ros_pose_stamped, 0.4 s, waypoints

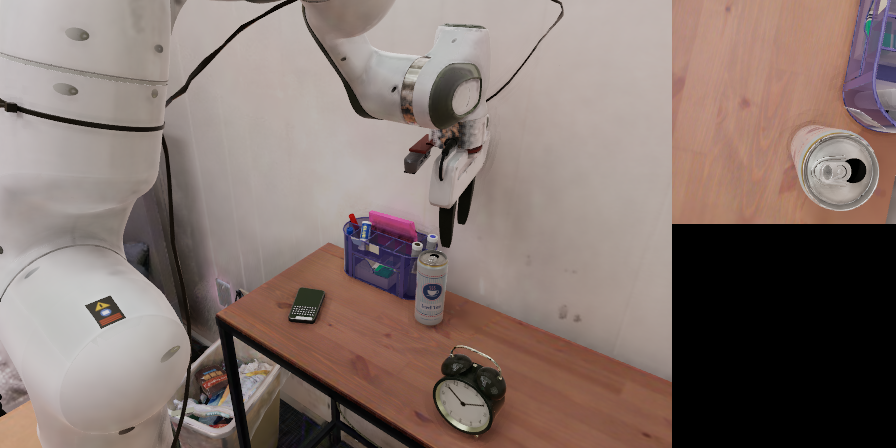R 606 -55 212, 0 0 -100, 99 17 0, 85. Camera -120 -385 653, 68 56 -48, 62 -78 -3
pose: {position: {x: 0.6065, y: -0.0552, z: 0.2120}, orientation: {x: -0.646, y: -0.763, z: 0.000, w: 0.002}}
gripper: {position: 0.0851}

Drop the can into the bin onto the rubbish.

pose: {position: {x: 0.5990, y: -0.0260, z: 0.1648}, orientation: {x: -0.644, y: -0.765, z: 0.000, w: 0.001}}
gripper: {position: 0.0865}
